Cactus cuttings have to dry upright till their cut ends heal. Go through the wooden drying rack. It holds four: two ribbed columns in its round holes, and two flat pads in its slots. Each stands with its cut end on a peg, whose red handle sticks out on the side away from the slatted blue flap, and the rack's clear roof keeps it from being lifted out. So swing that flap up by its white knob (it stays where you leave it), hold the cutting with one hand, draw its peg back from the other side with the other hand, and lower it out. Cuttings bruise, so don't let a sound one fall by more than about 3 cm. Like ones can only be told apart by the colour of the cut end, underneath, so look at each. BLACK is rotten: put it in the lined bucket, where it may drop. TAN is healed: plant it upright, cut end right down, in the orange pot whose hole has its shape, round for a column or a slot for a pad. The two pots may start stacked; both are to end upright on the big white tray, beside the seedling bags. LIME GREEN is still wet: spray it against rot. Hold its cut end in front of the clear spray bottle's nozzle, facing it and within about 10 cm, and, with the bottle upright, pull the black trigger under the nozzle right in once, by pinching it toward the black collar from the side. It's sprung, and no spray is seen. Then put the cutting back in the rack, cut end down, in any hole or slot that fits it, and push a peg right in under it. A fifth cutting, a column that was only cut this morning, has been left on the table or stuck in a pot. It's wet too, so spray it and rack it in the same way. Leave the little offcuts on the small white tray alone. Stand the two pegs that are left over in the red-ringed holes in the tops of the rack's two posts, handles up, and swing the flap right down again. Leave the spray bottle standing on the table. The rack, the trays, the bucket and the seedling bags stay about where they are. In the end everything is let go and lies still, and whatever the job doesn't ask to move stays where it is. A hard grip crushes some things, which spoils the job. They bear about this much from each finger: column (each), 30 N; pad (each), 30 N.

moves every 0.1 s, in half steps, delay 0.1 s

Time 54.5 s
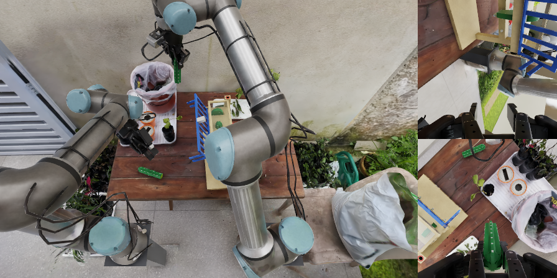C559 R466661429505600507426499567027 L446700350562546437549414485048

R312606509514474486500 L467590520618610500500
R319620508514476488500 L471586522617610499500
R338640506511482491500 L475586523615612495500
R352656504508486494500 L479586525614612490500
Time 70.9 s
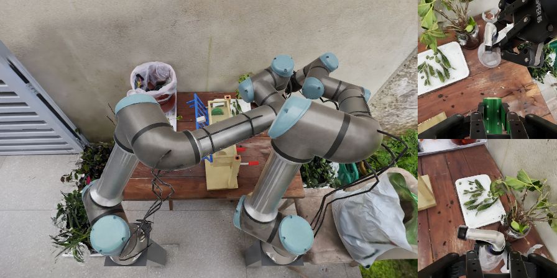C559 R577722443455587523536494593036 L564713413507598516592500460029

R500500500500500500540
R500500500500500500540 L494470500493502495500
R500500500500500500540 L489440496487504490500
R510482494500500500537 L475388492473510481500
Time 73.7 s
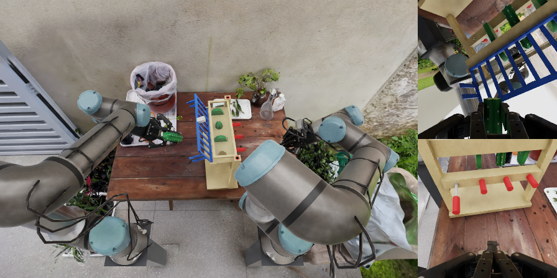C559 R569723369438579505509500600001 L470685359596502471526451583029

R440548412501470507500 L518726456441442513500
R458532441501480504500 L539726465438456523500
R474520462500488503500 L554726471435466531500
R485512479498494501500 L593700480440476532500
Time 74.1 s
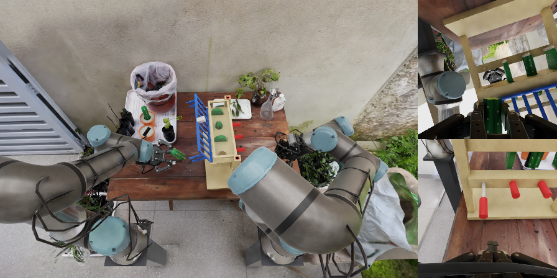C559 R561728358436577498496500600001 L472711354600502497503474597029

R493506488 L625678484449482532500
R495504494 L629630489464488525500
R496502495 L623588494477492516500
L589552494486496509500
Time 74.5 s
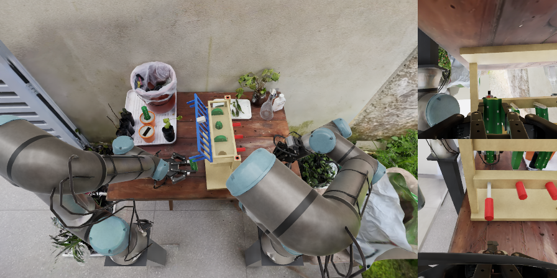C559 R560729356436577496494500600001 L485733353599514504496496600029

L557528497494498505500
L531514497
L516508497
L507504496
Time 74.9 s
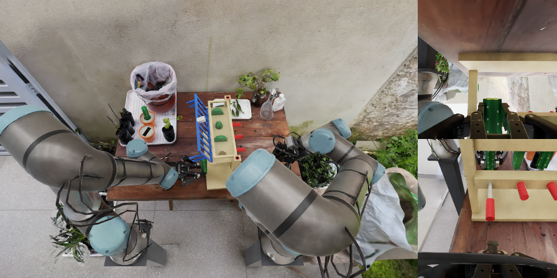C559 R560730356436577496494501600001 L494737352598517505495500600029

L503502497
hold
hold
hold
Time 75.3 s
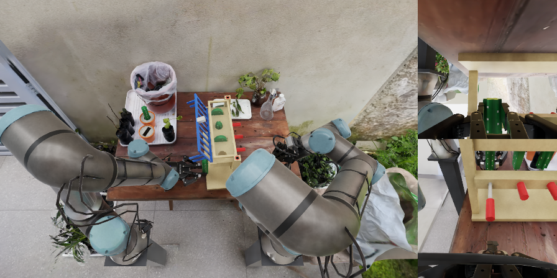C559 R560730356436577496494501600001 L495738352598518505495500600029

hold
L518502500
L535502502
L571500503
L599500506
L599498506
L592498507
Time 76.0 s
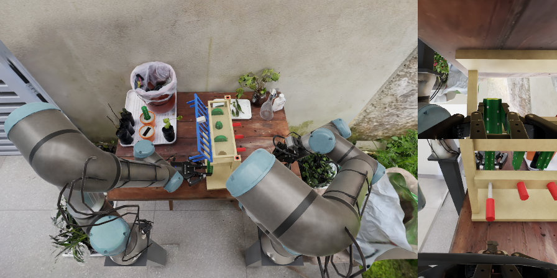C559 R560730356436577496494501600001 L501738352598518505495500600029

L565498503
L542498504
L523486502
L513472503
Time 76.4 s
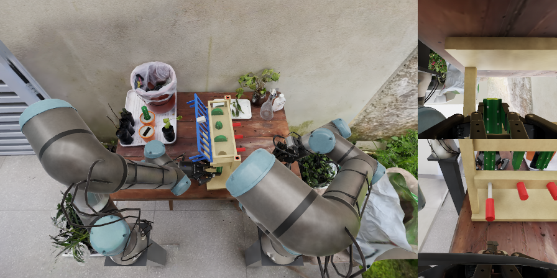C559 R560730356436577496494501600001 L510738353598518505495500600029

L507458502
L504446502
R488498502 L501430502
R477498501 L501416502
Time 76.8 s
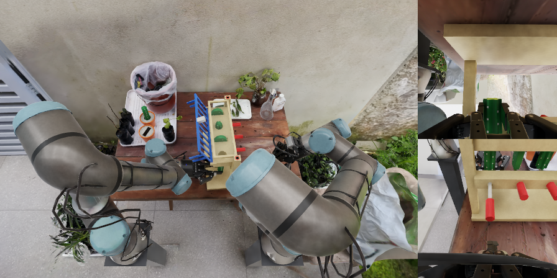C559 R560730356436577496494501600001 L511734353598518505495500600029

R477498501 L501406502
R482498500 L501398502
R487500497 L501420502
R493500498 L501442502
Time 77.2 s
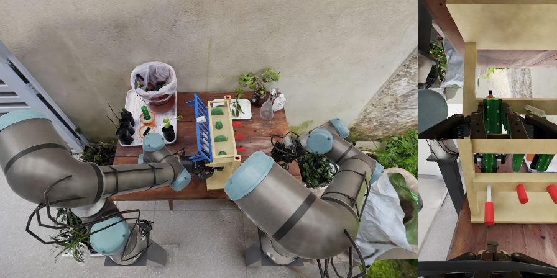C559 R558729356436577496494500600001 L511724353598518505495500600029

R496500498 L500466500
L500480500
L501488502
L501492502
